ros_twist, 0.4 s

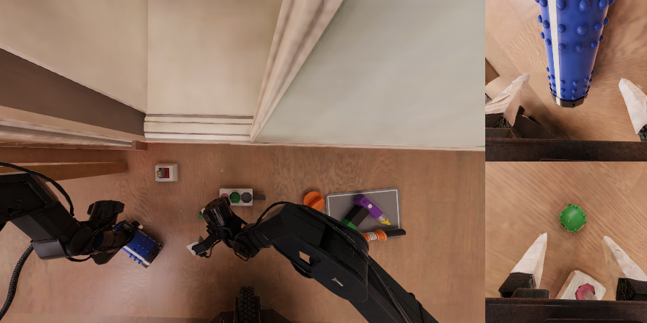R 131 136 67, -8 54 -84, 85 48 23, 62. L 63 417 103, -49 23 -84, 67 -52 -53, 99. Camera 357 7 605, -3 0 -100, -1 -100 0

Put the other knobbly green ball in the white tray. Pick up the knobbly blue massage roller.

right_twist: {linear: {x: -0.004, y: 0.010, z: -0.007}, angular: {x: 0.00, y: 0.00, z: 0.01}}
right_gripper: {position: 0.062}
left_twist: {linear: {x: -0.012, y: 0.004, z: -0.006}, angular: {x: 0.00, y: 0.01, z: 0.01}}
left_gripper: {position: 0.101}
